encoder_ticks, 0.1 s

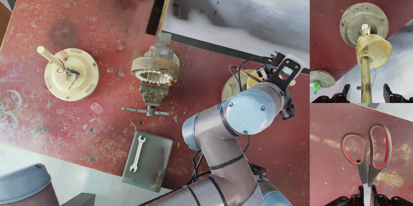R joints 48 -113 150 -138 -77 -47, 353 -357 95, 30 4 -95, -14 99 0, 16. L joints 29 -53 60 -137 -85 0, 573 -395 327, 39 -52 -76, 84 55 6, 60. Camera 374 -78 1058, 16 2 -99, 11 -99 0
2599,763,3750,480,1177,1508,16,2382,1441,2736,489,1079,2046,60

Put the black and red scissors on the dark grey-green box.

2648,717,3757,500,1161,1586,0,2379,1394,2765,505,1081,2043,61
